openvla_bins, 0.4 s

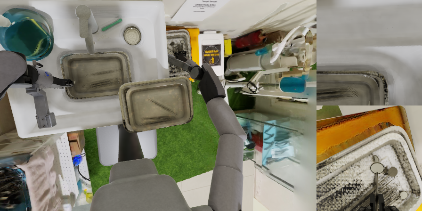R 112 -307 980, -34 -60 72, 39 -79 -47, 5. L -373 -80 659, -8 1 100, -99 12 -8, 29. Camera 738, 22 16 -96

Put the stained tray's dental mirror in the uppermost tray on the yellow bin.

126 136 140 127 127 131 0 128 128 128 128 128 128 108
